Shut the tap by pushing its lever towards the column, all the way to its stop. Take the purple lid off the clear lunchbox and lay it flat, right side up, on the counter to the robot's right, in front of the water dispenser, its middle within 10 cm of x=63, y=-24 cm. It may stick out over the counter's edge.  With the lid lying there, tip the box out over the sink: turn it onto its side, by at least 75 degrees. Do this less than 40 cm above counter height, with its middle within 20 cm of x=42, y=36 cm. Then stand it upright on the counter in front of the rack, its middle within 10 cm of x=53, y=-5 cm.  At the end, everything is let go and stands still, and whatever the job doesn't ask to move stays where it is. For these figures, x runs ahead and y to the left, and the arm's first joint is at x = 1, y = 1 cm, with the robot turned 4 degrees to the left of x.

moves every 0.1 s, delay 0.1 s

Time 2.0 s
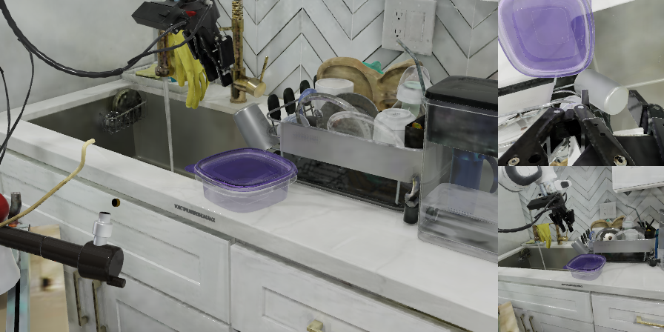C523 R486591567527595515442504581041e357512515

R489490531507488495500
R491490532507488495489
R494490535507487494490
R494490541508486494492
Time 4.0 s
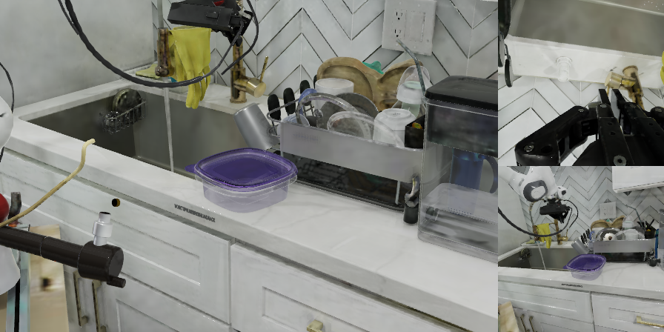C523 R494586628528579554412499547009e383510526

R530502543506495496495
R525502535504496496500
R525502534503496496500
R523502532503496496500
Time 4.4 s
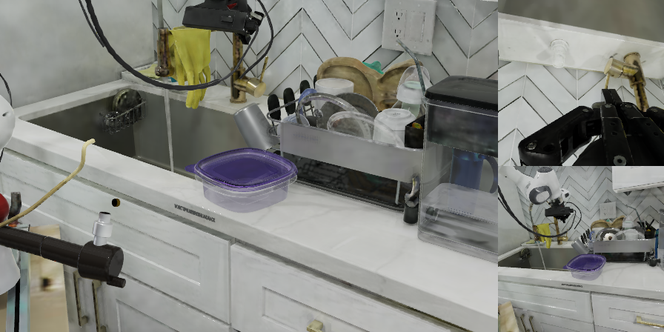C523 R499587638527576559410499544003e389512534

R522500530504496496490
R520500527504497496496
R518500523503497496497
R515500520502497497500
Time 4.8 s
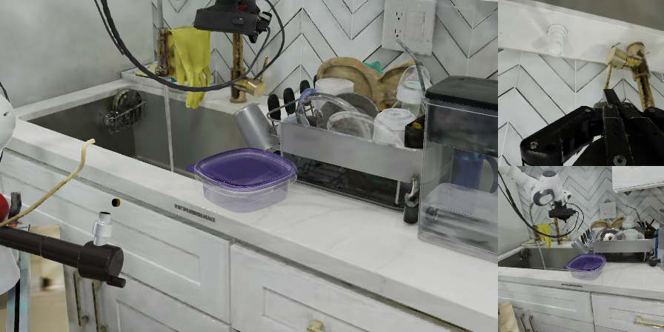C523 R503588645527574562409499541000e394513540

R513499517502498497500
R511499516502498497500
R510499515502498498500
R509499514502498498500
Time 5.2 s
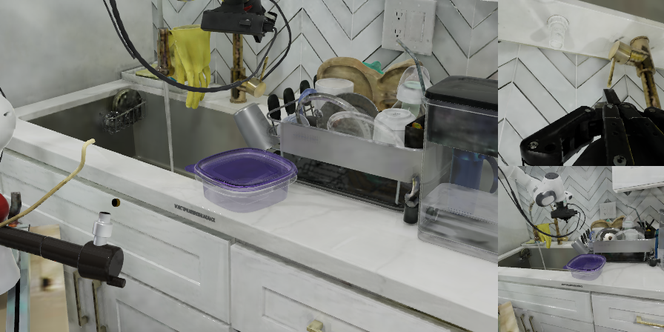C523 R506588649527573563408500539000e397515543

R509499514502498498500
R507499512502498498500
R506499509
R504499506
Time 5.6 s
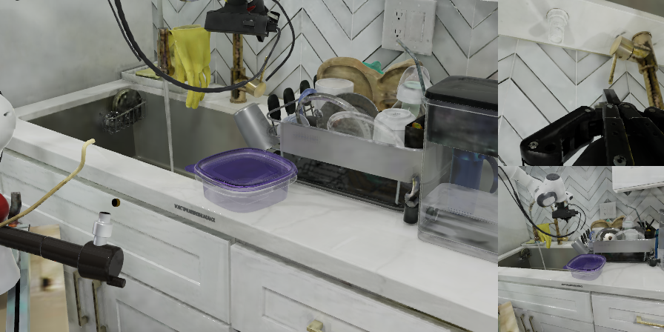C523 R508588652527572564408500539000e398516545

R504499505
R503498504
R503498504
R503499503
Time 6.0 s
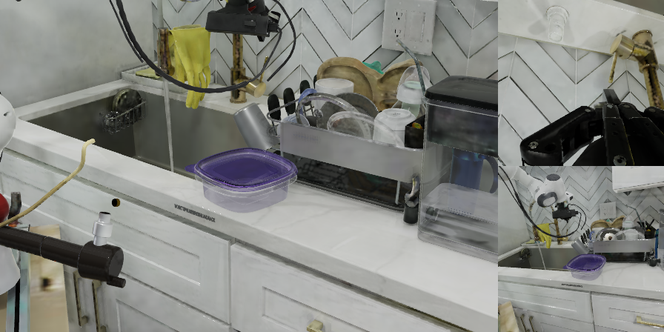C523 R508588652527572564408500538000e398516546

R502500502
R502500500
hold
hold
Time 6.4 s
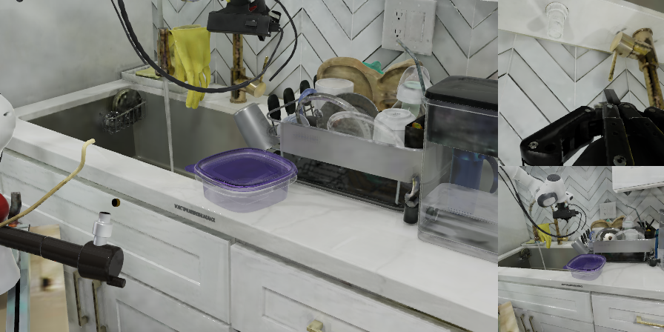C523 R508588653527571565407500537000e399516546

hold
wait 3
R501504504
R502507507
R507517518
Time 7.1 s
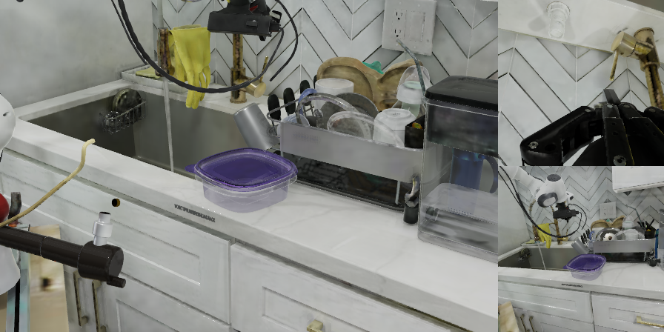C523 R509588653527571565407501538000e399517547

R511525526
R511522523
R514526527
R515527530
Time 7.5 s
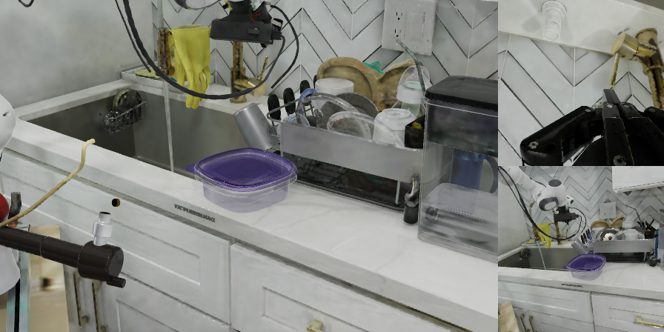C523 R510593658527571565407500538000e402519550

R514521526
R515524529
R516526532
R514521528
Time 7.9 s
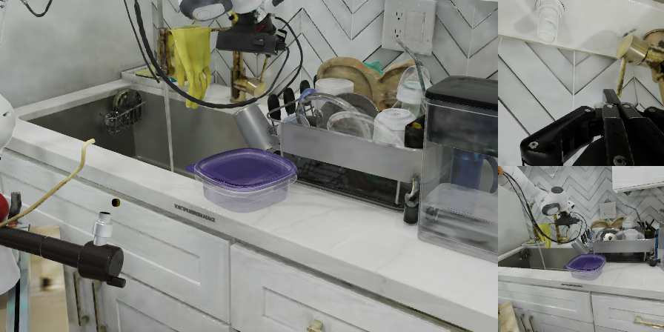C523 R513602666527571565407500538000e408524558

R515524530
R516525532
R514521528
R509517527
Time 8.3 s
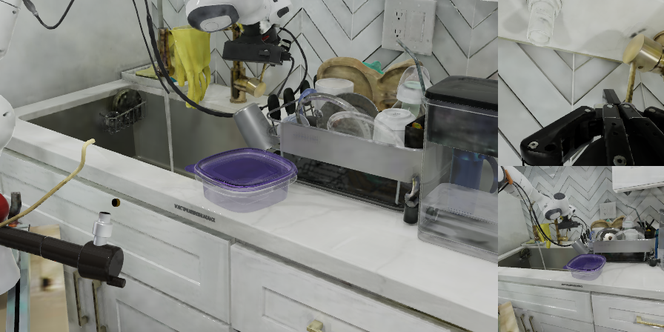C523 R516609674526572565407501537000e412531564

R504512525
R497505522
R491501519
R488498517
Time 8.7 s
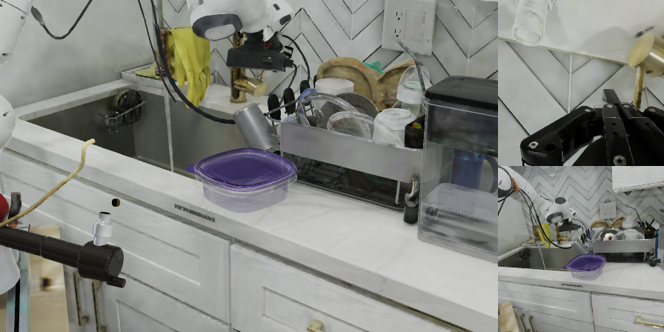C523 R517614680526571565407501536000e415535568

R486498515
R488498512
R488500510
R488500510
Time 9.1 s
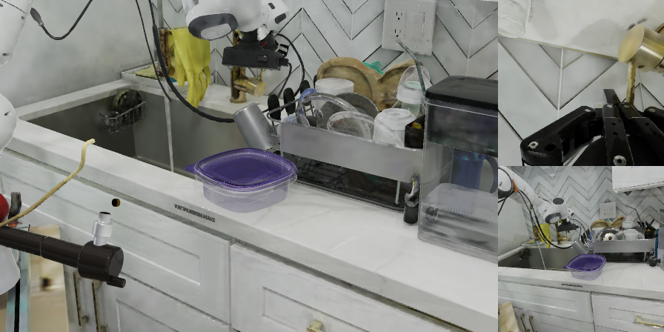C523 R515613683527570566407501537000e415536569

R487501510
R487501509
R487502508
R488502507
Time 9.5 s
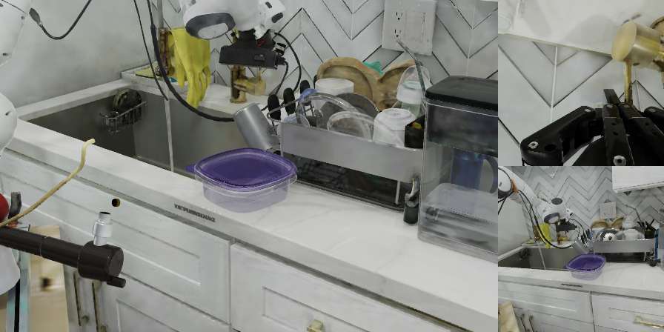C523 R513613685527570566407501537000e414536570

R490503505
R491503504
R492503503
R492503502
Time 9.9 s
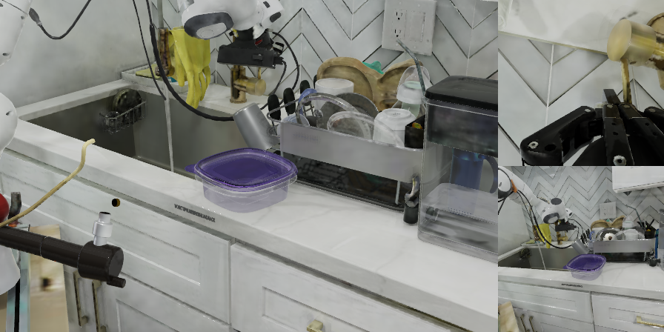C523 R512613686527570567407501537000e413536570

R492503502
R492503502
R493503502
R493503501
R493503501
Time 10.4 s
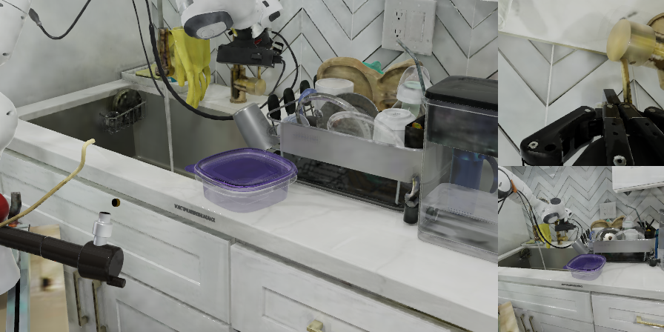C523 R512613686528570565407501538000e413536570

R493503501
R493503501
R493503501
R493503501
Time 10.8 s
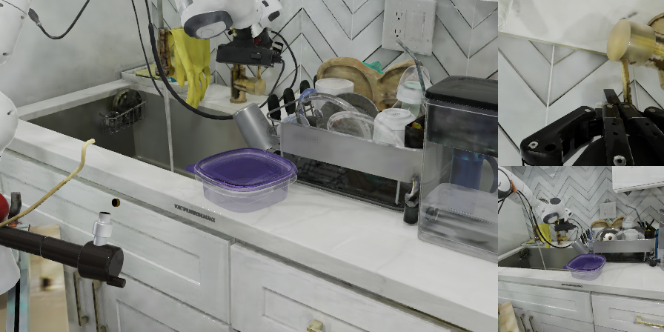C523 R512613686528571565408501538000e413536571

R495501497
R497498493
R502491482
R507484470
R504472454
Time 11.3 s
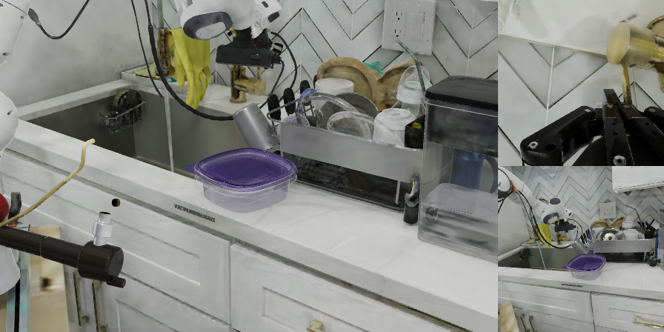C523 R512613686528571565408501539000e413535570

R501460440
R493451429
R491459442
R484459440
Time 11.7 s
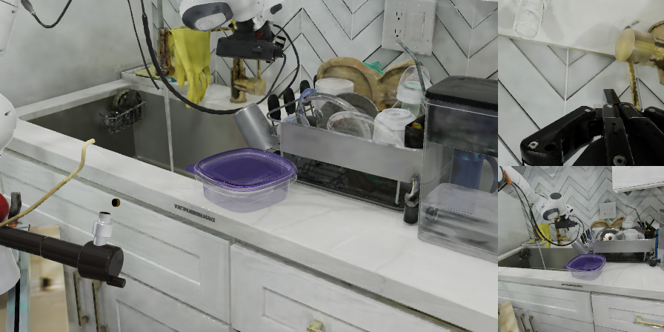C523 R513605674529571564408501540000e410528563

R482467442498498501500
R482472441497499501500
R482474440496500502500
R482478439495502503514
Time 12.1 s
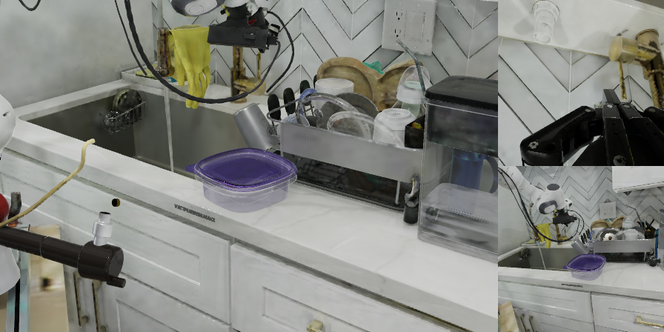C523 R509598663528572564408501539000e404521553

R481481439495503504508
R480483439494504505506
R485486452496503504500
R485487453495503504507
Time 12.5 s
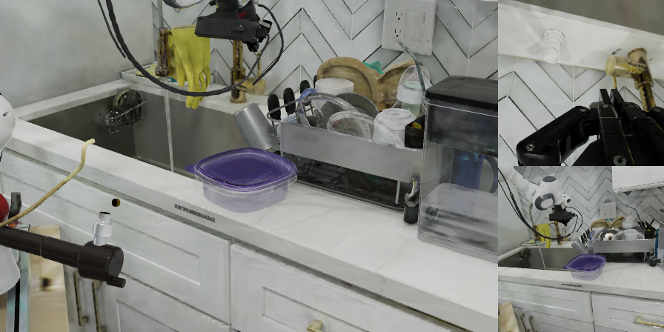C523 R502593648527577558409500542008e396515543

R484489451494504505507
R483490446493505505500
R488489454495504504500
R487488452495505504506
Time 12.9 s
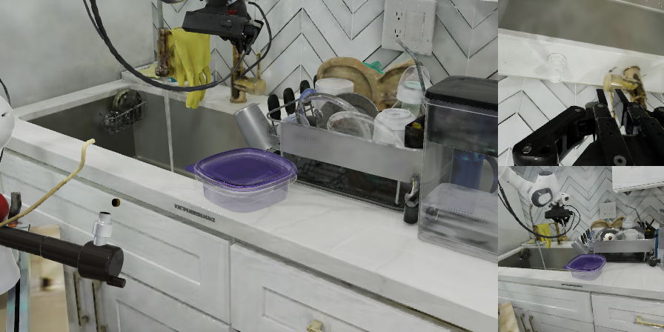C523 R497593637525582552411498545015e390512536

R486488450494505505506
R484489446493506505500
R488488455495505503500
R487488454495505503506
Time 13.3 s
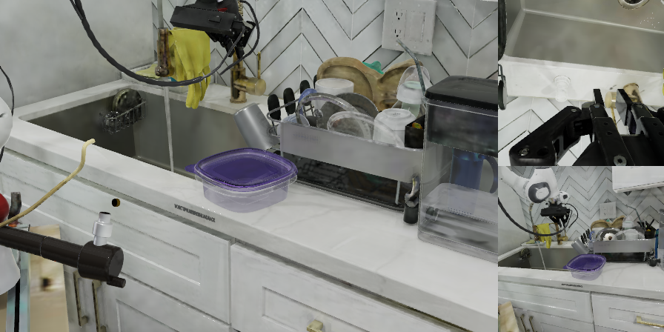C523 R492592626522586545413497549021e385510529

R485488452494505504506
R483489447493506505505
R488488457495505503500
R489489455495505503507
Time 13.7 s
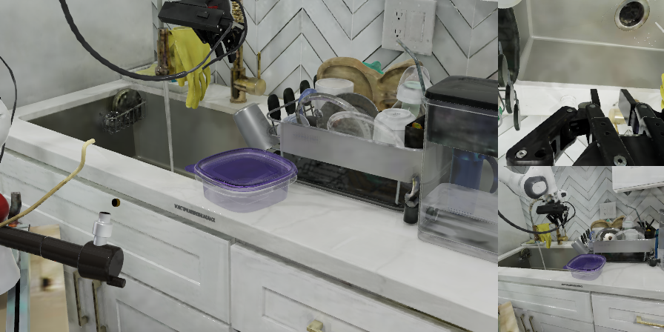C523 R487592615520590538416496553027e379510523

R489491453494505504507
R488493448493506504505
R491495444492506504500
R492497443492507504500
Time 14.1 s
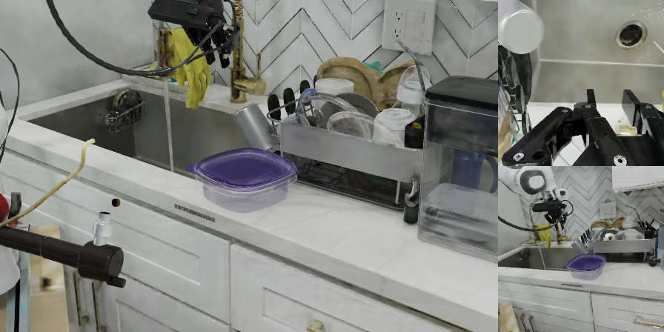C523 R483592603516594531418495557035e374510519

R494499444492507505500
R497502445492507505500
R501504445492507505500
R503505446492506505500
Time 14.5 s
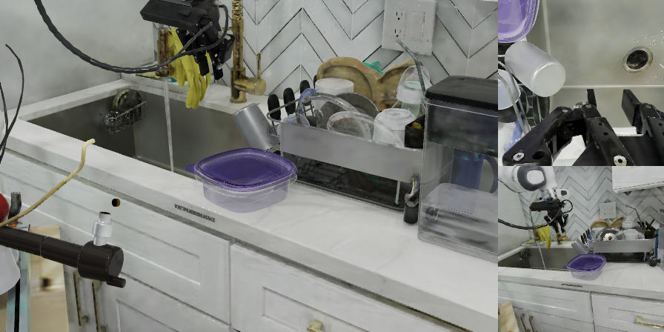C523 R481595589512597521422496563034e370510516

R506507446492506505500
R508509447492507505500
R510510448492507504500
R510506461494505503500
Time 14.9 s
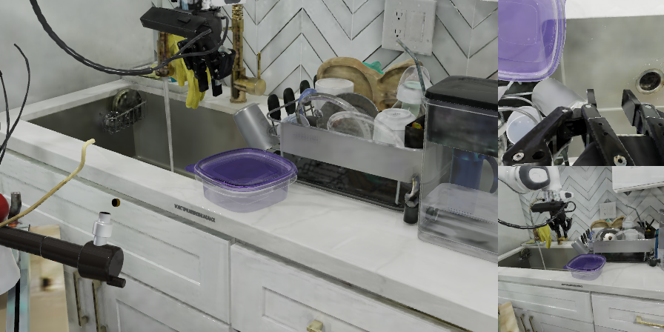C523 R481600575507599512426497567034e369510516

R510506464495505503500
R510505467495504503500
R511505467495504503500
R511504469496504503500
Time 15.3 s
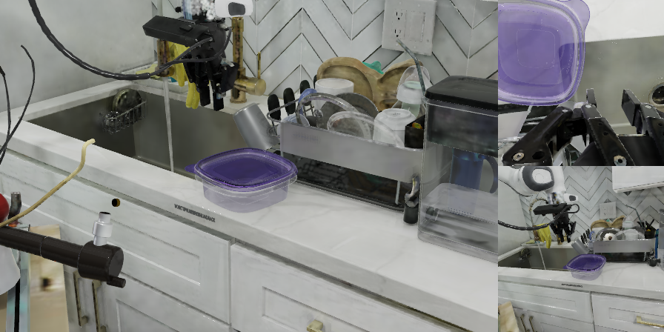C523 R482604567505600507428499570034e370510517

R510502473497504503500
R510499477497503502500
R510497480498503501500
R510495482498502501500
